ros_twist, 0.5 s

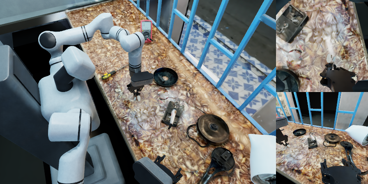R 238 -418 138, 74 30 -60, 39 -92 2, 62. L 304 0 20, 0 -1 -100, -97 23 -1, 14. Camera 72 -502 754, 27 54 -80, 90 -44 0

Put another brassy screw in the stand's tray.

right_twist: {linear: {x: 0.000, y: 0.000, z: 0.000}, angular: {x: 0.00, y: 0.00, z: 0.00}}
right_gripper: {position: 0.062}
left_twist: {linear: {x: 0.000, y: 0.000, z: -0.008}, angular: {x: 0.01, y: -0.01, z: 0.00}}
left_gripper: {position: 0.008}
